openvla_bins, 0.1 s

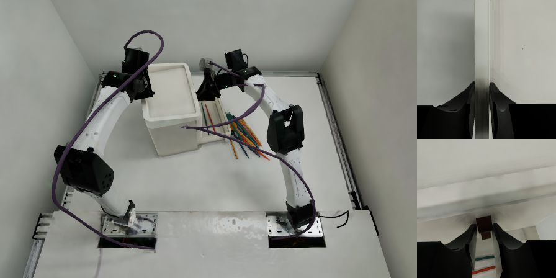R -40 -176 975, -94 22 25, -6 -85 52, 18. L -240 -170 890, -18 -25 95, 97 -21 13, 15. Camera 950, 0 -50 -87

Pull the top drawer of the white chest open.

136 127 129 128 129 129 0 128 128 128 128 128 128 0
